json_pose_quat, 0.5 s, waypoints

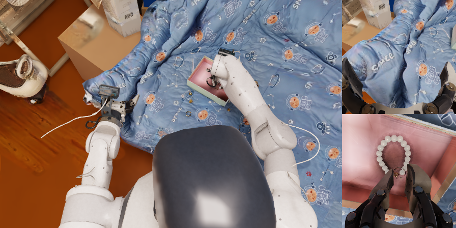R 589 -155 40, 25 -8 -97, -27 -96 1, 17. L 459 247 195, 95 -13 -28, -13 -99 0, 126. Camera -5 43 1239, 34 1 -94, 4 -100 0
{"right": {"position": [0.589, -0.155, 0.040], "rotation": [0.022, 0.982, -0.135, 0.130], "gripper": 0.017}, "left": {"position": [0.459, 0.247, 0.195], "rotation": [0.042, 0.798, -0.052, 0.598], "gripper": 0.126}}

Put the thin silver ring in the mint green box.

{"right": {"position": [0.589, -0.150, 0.027], "rotation": [0.018, 0.982, -0.136, 0.130], "gripper": 0.031}}
